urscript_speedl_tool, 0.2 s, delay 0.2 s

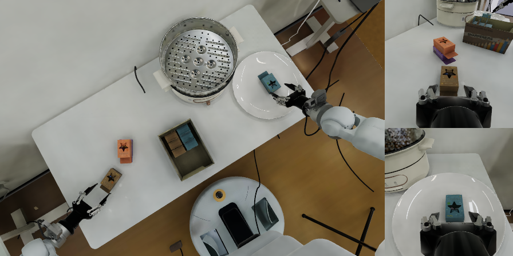R 365 990 298, -37 71 60, 85 0 52, 71. L -383 1013 -130, 46 61 65, 82 -1 -57, 67. Camera 1059, -1 99 13, 100 1 0

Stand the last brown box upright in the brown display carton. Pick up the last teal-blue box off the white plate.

speedl(in_tool([-0.004, 0.006, 0.029, 0.04, 0.05, -0.01]), a=5) # right
rq_move(68) # right
speedl(in_tool([-0.003, -0.008, 0.025, 0.02, -0.01, 0.02]), a=5) # left
rq_move(80) # left
